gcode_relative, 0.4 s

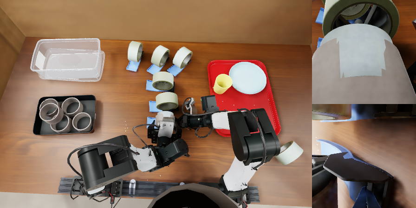R 284 -62 18, 6 79 -61, 8 -61 -79, 0. L 265 -11 63, 90 -2 -44, -3 -100 0, 92. Camera 0 13 908, 39 2 -92, 5 -100 0

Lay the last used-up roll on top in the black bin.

T1 G91 G1 X-0.2 Y0.4 Z0.2 A-0.1 B0.2 C0.0 S0.0
T2 G91 G1 X-0.3 Y-0.1 Z0.3 A0.0 B0.0 C0.0 S93.0
